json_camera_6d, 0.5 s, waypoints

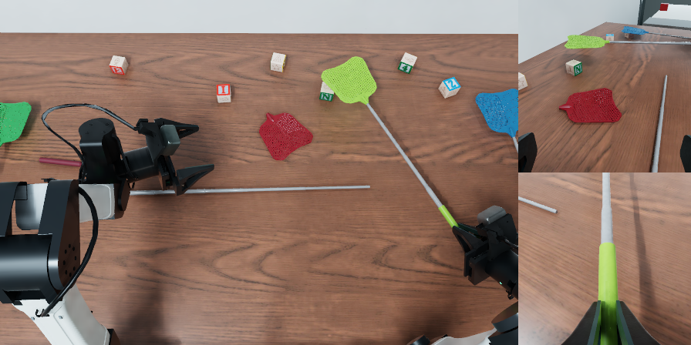R 378 109 849, -40 -50 77, 88 -44 17, 11. L -112 -45 858, 92 -27 29, 37 84 -39, 90. Camera 893, -2 -41 -91
{"right": {"position": [0.378, 0.109, 0.849], "rotation": [-0.255, -0.744, -0.618, 0.881, -0.442, 0.169], "gripper": 0.011}, "left": {"position": [-0.112, -0.045, 0.858], "rotation": [0.143, -0.463, -0.875, 0.373, 0.844, -0.386], "gripper": 0.090}}

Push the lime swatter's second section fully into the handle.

{"right": {"position": [0.435, 0.116, 0.843], "rotation": [-0.160, -0.754, -0.637, 0.946, -0.301, 0.119], "gripper": 0.000}, "left": {"position": [-0.112, -0.046, 0.856], "rotation": [0.145, -0.448, -0.882, 0.368, 0.852, -0.372], "gripper": 0.091}}
